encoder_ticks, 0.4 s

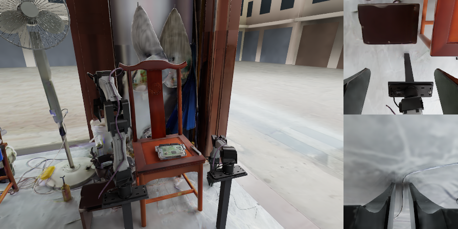R joints -21 196 123 -13 5 40, 375 -418 13, 5 -11 -99, -88 -48 1, 18. L joints 11 85 110 -88 5 9, 270 323 733, 46 -1 -89, 0 -100 1, 87. Camera -738 280 1094, 90 -28 -34, -30 -95 0
1804,4273,3452,1901,2104,2501,18,2173,3019,3302,1044,2109,2154,87

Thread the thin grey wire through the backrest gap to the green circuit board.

1806,4277,3449,1900,2100,2500,13,2173,3019,3302,1044,2109,2154,87
